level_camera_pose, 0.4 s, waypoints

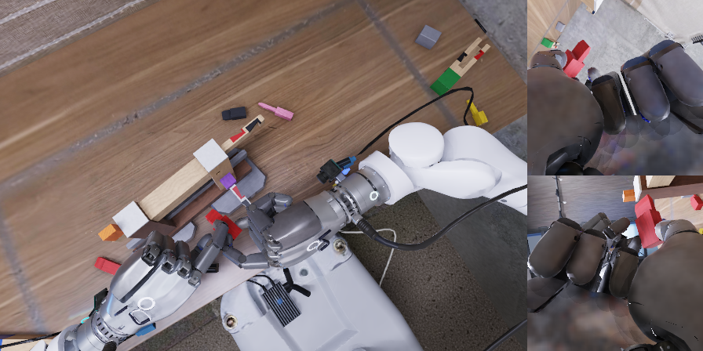R -47 524 26, -85 51 12, 47 63 62, 20, tips -20 -149 233, -17 -173 233, -4 -138 138, 19 -142 130, 32 -145 124. L -81 516 23, 33 55 76, 43 -81 40, 32, tips -49 147 229, -47 186 230, -18 138 131, 4 142 127, 22 145 123. Camera 768, 0 98 21, 100 0 0
R488631257415551512547563562020t500500500i500500500m500500500r500500500l500500500 L480629256533555576543419540032t500500500i500500500m500500500r500500500l500500500

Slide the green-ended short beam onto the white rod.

R488631257415551512547563562000i500499500 L484632259534555576543419539032
